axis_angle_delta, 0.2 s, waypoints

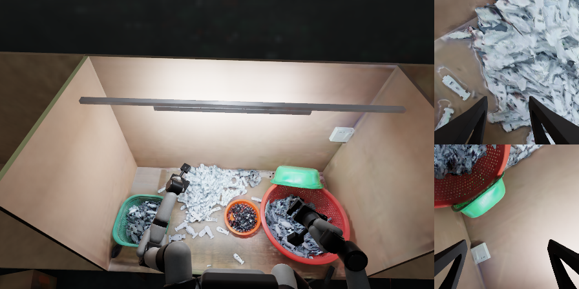R 277 -264 418, 77 1 -64, 33 85 41, 89. L 549 232 101, 45 -23 -86, -50 -87 -3, 45. Camera -91 66 1234, 63 -1 -77, 1 -100 2

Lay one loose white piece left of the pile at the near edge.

left position: 1.9 2.0 -1.2; rotation: -0.07 -0.14 0.99 10.1; gripper: 4.6
